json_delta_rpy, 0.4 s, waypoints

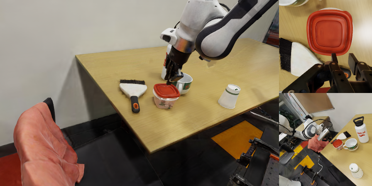R 588 -107 161, 22 -13 -97, -78 57 -25, 25. Camera 261 540 534, 49 -68 -54, -75 -64 12

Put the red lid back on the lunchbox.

{"arm": {"position": {"x": -12.3, "y": 1.2, "z": 2.6}, "rotation": {"roll": 0.7, "pitch": 1.9, "yaw": 0.7}}}
